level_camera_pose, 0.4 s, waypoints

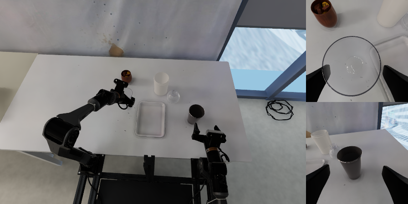R 273 800 317, 2 29 96, 99 15 -6, 100. L -158 832 508, 23 84 48, 90 0 -43, 100. Camera 964, 0 87 50, 100 0 0
R568700329502529596599515494100 L461708377523584548590500457100

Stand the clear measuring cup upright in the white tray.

L461711381523583550591500458100
